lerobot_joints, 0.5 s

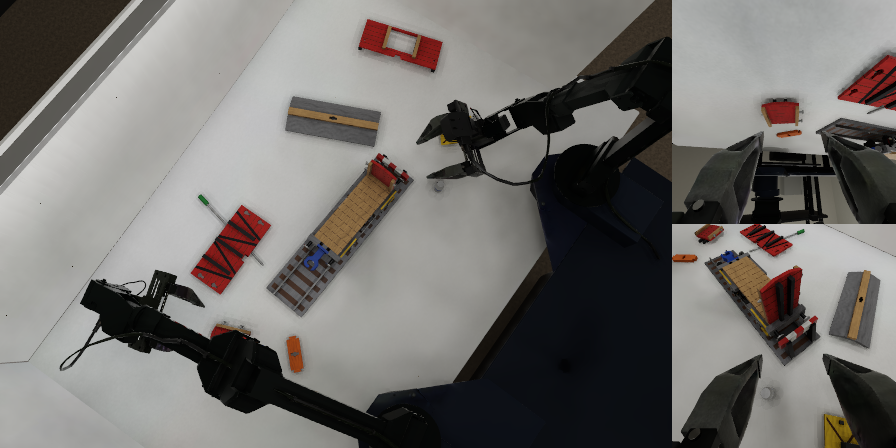R joints -1 1 70 -67 -38 25, 263 -171 108, 49 58 -65, 76 -65 -1, 69. L joints 12 59 -42 -6 110 -8, 441 369 82, -57 -22 -79, 34 -94 1, 68. Camera 177 251 1280, 13 -17 -98, -80 -60 0
{"right_j1.pos": -0.6, "right_j2.pos": 0.5, "right_j3.pos": 69.6, "right_j4.pos": -66.5, "right_j5.pos": -38.3, "right_j6.pos": 24.6, "right_grip.pos": 100, "left_j1.pos": 12.1, "left_j2.pos": 59.3, "left_j3.pos": -42.3, "left_j4.pos": -5.6, "left_j5.pos": 110.5, "left_j6.pos": -8.3, "left_grip.pos": 98}

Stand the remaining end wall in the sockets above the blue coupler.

{"right_j1.pos": -0.6, "right_j2.pos": 0.5, "right_j3.pos": 69.6, "right_j4.pos": -66.5, "right_j5.pos": -38.3, "right_j6.pos": 24.6, "right_grip.pos": 100, "left_j1.pos": 13.8, "left_j2.pos": 60.6, "left_j3.pos": -40.8, "left_j4.pos": -5.9, "left_j5.pos": 109.1, "left_j6.pos": -8.8, "left_grip.pos": 100}
